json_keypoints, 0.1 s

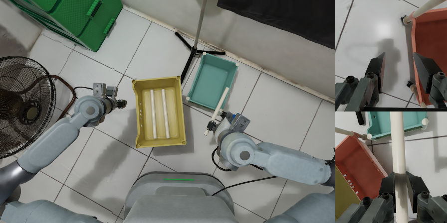R 330 -140 401, 29 8 -95, -47 -86 -22, 15. L 436 284 337, 24 -9 -97, -4 -100 8, 37. Camera 294 11 1231, 11 5 -99, 1 -100 -5
{"right": {"points": [295.3, -149.8, 515.9, 337.9, -124.8, 405.1, 321.4, -154.8, 397.5]}, "left": {"points": [407.2, 294.7, 452.7, 434.3, 255.8, 338.7, 436.8, 313.0, 334.3]}}

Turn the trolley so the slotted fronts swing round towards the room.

{"right": {"points": [292.3, -139.7, 526.7, 333.2, -118.1, 415.5, 324.7, -135.6, 410.8]}, "left": {"points": [408.8, 299.3, 431.1, 429.8, 256.2, 317.4, 431.6, 313.8, 310.7]}}
